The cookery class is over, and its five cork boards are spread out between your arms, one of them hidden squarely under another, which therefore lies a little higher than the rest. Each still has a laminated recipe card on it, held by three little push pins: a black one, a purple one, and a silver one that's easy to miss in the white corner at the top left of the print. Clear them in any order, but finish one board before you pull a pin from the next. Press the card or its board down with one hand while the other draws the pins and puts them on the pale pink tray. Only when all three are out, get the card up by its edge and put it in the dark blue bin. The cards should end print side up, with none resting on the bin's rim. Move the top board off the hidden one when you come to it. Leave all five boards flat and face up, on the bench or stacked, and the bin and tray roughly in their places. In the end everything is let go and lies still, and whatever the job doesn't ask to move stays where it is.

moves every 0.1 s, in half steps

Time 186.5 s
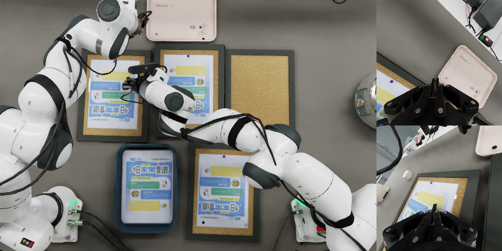C585 R433811327441570539580550532000e564731247 L450795374509597523577478560009e399685259

R502520498 L570500546498484490491
R502520498 L564518542498484490491
R502520498 L556528538498486490491
R502520498 L544524532496486490491
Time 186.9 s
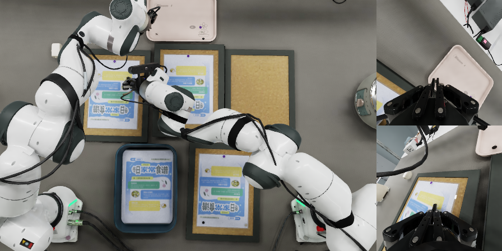C585 R433811327441570539580550532000e564731247 L458801380510596525573476564009e403696263

R502520498 L536524528496490490491
R502520498 L530520524496492492491
R502520498 L524506518496494492491
R502520498 L520502514496494492491
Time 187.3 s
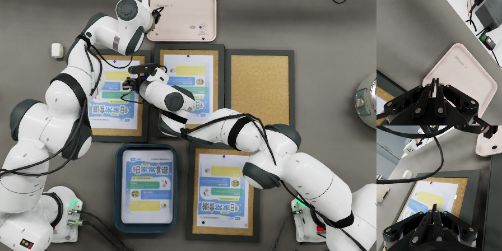C585 R433811327441570539580550532000e564731247 L460808383510596525571475566009e405704265

R502520498 L518498512496494492491
R502520498 L516496510496494492491
R502520498 L516494510496494494491
R502520498 L514494508496494494491
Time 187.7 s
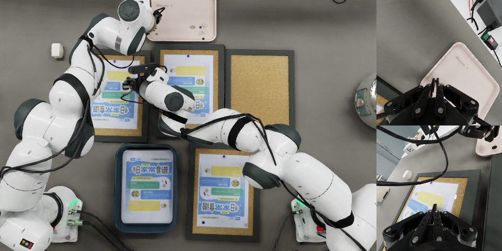C585 R433811327441570539580550532000e564731247 L461811384510596526571475566009e405708266

R502520498 L514494508496496494491
R502520498 L514494508496496494491
R502520498 L514492508496496494491
R502520498 L512488506496496494491
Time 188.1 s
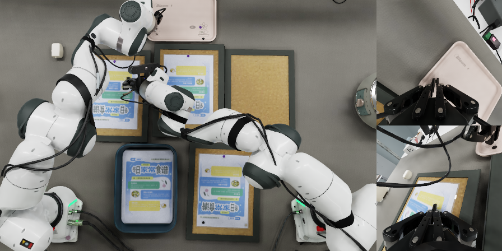C585 R433811327441570539580550532000e564731247 L462814385510596526571475566009e406710267

R502520498 L510482504494496494491
R502520498 L510478504494496494491
R502520498 L508476502494496492491
R502520498 L508476502496496492491
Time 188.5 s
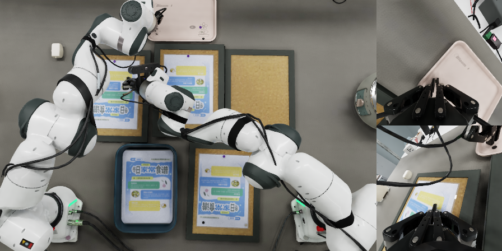C585 R433811327441570539580550532000e564731247 L462814385510596525570475566009e406712267

R502520498 L508476502496496492491
R502520498 L504478502496496494491
R502520498 L502484500
R502520498 L500490500
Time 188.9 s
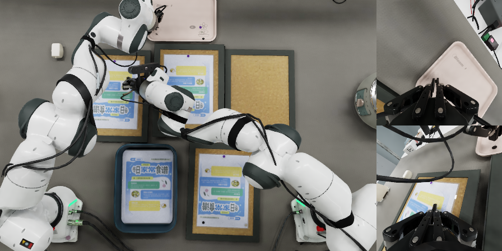C585 R433811327441570539580550532000e564731247 L463812385512596524568474568009e406712267

R502520498 L498494498
R502520498 L496498498
R502520498 L498500496
R502520498 L498500496
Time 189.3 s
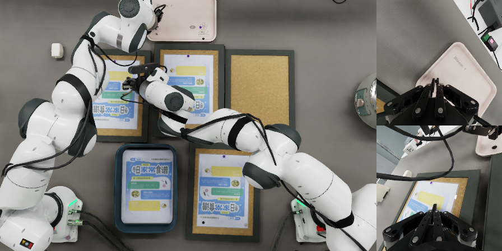C585 R433811327441570539580550532000e564731247 L463811386512596524568474569009e405712267

R502520498 L500500496
R502520498 L500500496
R502520498 L500500496
R502520498 L500500496
R502520498 L500500496
R502520498 L500500496
R502520498 L500500496500500500517
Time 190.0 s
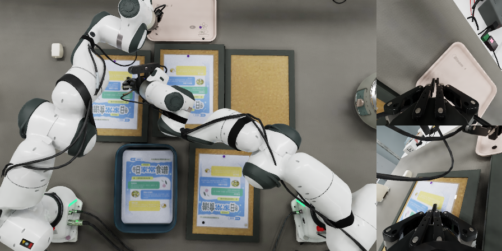C585 R433811327441570539580550532000e564731247 L463811386512596524568474568009e405712267

R502520498 L500500496500500500517
R502520498 L500498496500500500517
R502520498 L500498496500500500508
R502520498
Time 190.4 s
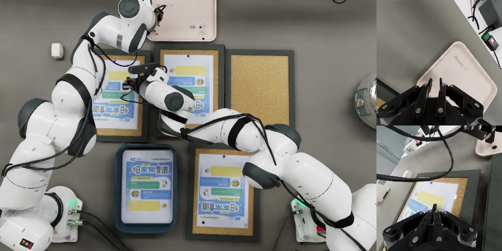C585 R433811327441570539580550532000e564731247 L463811385512596524568474568026e405711267

R502520498
R502520498
R502520498
R502520498
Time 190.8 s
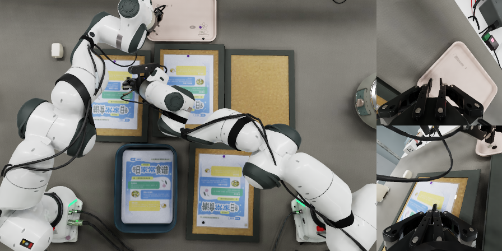C585 R433811327441570539580550532000e564731247 L463811385513596524568474568026e405710267

R502520498
R502520498
R502520498
R502520498
R502520498 L502490504
R502520498 L500478502
R502520498 L498454500
R502520498 L494434496
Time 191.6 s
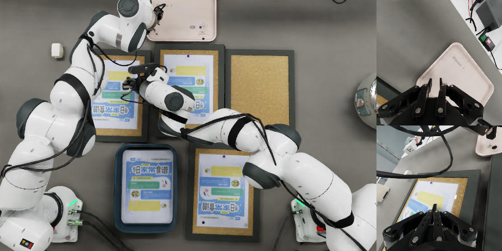C585 R433811327441570539580550532000e564731247 L463808386513596525568473568026e405708266

R502520498 L472432476494500504500
R502520498 L450438454488500506500
R502520498 L440454446486500508500
R502520498 L426470436486500508500
